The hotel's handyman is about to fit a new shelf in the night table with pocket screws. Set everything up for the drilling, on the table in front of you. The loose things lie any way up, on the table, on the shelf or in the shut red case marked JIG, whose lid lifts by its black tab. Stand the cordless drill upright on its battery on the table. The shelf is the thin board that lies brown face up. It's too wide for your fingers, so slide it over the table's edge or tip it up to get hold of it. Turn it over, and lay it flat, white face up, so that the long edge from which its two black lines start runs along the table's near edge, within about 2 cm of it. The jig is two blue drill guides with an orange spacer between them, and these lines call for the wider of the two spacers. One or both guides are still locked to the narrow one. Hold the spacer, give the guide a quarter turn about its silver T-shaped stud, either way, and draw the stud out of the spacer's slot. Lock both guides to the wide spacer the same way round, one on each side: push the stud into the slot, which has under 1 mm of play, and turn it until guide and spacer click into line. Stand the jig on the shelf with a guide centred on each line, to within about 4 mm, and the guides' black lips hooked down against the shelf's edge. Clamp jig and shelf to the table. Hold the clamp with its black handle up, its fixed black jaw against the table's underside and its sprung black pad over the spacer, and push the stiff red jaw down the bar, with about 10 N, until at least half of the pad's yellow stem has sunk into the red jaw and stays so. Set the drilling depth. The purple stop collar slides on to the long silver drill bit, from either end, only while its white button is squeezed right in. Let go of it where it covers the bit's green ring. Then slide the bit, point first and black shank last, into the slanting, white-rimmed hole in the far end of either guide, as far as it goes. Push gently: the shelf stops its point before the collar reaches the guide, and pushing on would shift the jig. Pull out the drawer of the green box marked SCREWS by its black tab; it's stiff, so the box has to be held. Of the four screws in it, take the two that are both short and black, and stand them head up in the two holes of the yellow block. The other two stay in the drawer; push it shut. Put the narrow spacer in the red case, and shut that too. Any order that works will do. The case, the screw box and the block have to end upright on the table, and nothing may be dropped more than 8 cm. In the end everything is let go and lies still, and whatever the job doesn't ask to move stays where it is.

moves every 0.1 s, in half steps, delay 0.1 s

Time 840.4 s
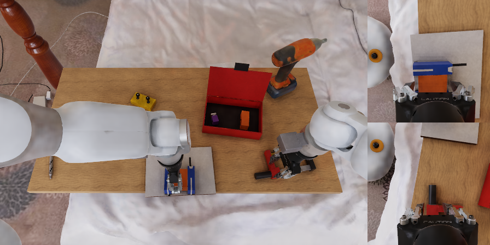C561 R565705326484599502484495599043e622597251 L494711319511599498500502600080e432571288

hold
L498482502
L496468502
L496464504
L498478500
L500482500
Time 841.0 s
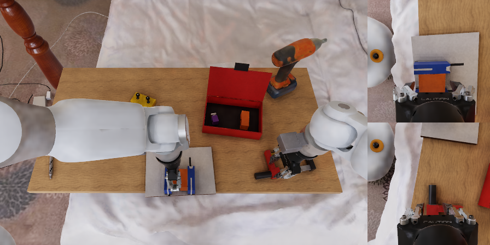C561 R565705326484599502484495599043e622597251 L494706320511599498500502600080e431569286

L498482500
L498480502
L498482500
L500482500
L500482500
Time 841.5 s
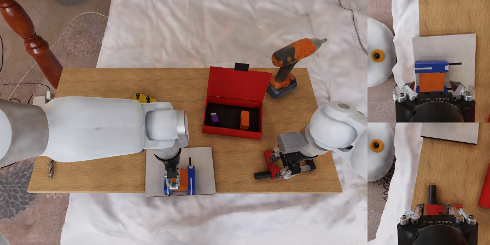C561 R565705326484599502484495599043e622597251 L493702320511599498500502600080e430567284

L500484500
L500490500
L500494500
hold
hold
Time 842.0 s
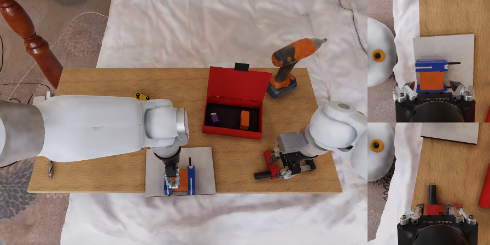C561 R565705326484599502484495599043e622597251 L493700320511599498500502600080e431567284

L506520498492500501500
L512542497484502501500
L510552499490502501500
L506544502
L504528498
L504518496e493520513
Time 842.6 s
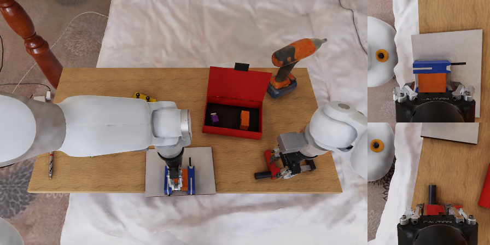C561 R565705326484599502484495599043e622597251 L495710319510599492501508600080e433572289

L502508500498498500468e491514509
L504502500498498498468
L502500502500500500478
L502500500500500500489
L502500500500500500489
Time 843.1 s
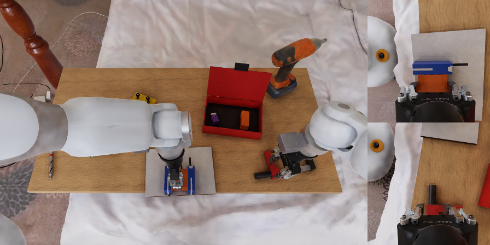C561 R565705326484599502484495599043e622597251 L495711319510599491500509600060e432574290

L502500500500500500489
L502494500
L502488500
L503488484512494499490
L504492472522490501490
L502496464510496499490
L501508478
L500516500e514500503
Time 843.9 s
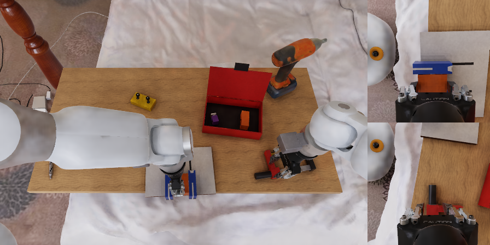C561 R565705326484599502484495599043e622597251 L496710315511599501496499600060e430572288

L500516498e518498503
L496506506
L499500512
L497500514502502502490
L497502512502506502490
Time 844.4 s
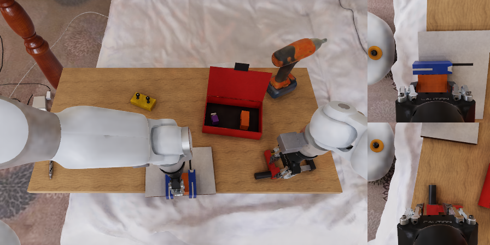C561 R565705326484599502484495599043e622597251 L496712316511599501496500600060e432572288

L497502514500508500490
L495500518500506500490
L495500516
L497502510
L498502504
